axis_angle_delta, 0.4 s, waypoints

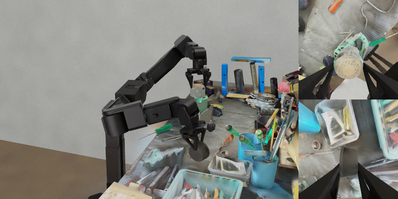R 533 -501 118, 28 1 -96, -44 -89 -13, 38. L 482 -34 227, 6 -10 -99, -89 -46 -1, 73. Base. Camera 642 -1828 800, -22 91 -34, 97 23 0

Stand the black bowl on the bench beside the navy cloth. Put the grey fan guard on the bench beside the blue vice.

right position: 3.0 13.1 5.7; rotation: 0.74 -0.12 0.66 10.8; gripper: 3.4
left position: 8.2 12.1 -2.6; rotation: -0.26 -0.27 0.93 13.0; gripper: 6.9
base: 0.0 0.0 -0.1
